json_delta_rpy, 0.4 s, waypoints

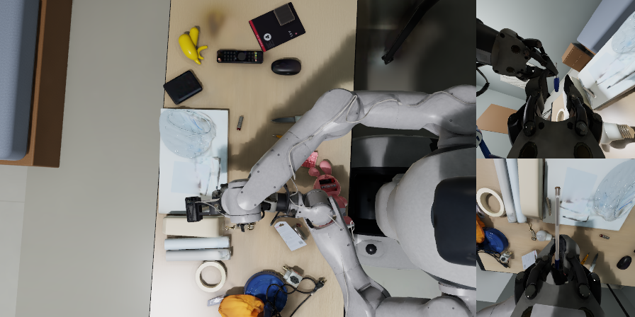R 572 -5 218, 27 4 -96, 15 -99 0, 6. L 519 -15 215, 99 -10 8, 1 -51 -86, 27. Camera 531 -62 1486, 0 -5 -100, -100 -3 1

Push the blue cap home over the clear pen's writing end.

{"right": {"position": {"x": 24.5, "y": -22.4, "z": -22.8}, "rotation": {"roll": -5.3, "pitch": -3.9, "yaw": 10.3}, "grip": 0.00}, "left": {"position": {"x": -93.5, "y": 42.1, "z": 17.1}, "rotation": {"roll": 0.0, "pitch": -0.1, "yaw": 0.1}, "grip": 0.23}}
